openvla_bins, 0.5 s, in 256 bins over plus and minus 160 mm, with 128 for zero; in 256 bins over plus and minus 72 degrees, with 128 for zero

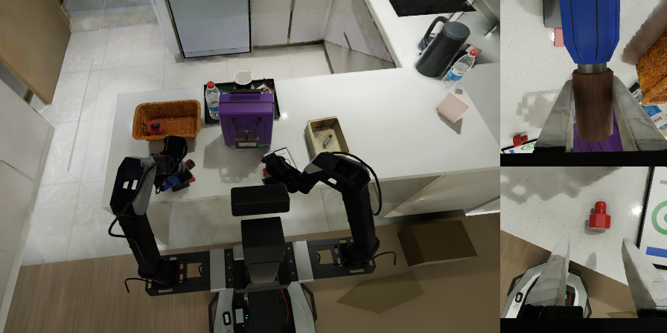R 79 36 1102, -28 -12 95, 87 -46 20, 50. L -258 10 1072, -2 5 100, -59 -81 3, 34. Camera 1065, -2 -46 -89

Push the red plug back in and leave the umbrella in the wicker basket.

129 127 136 127 129 131 130 128 128 128 128 128 128 0
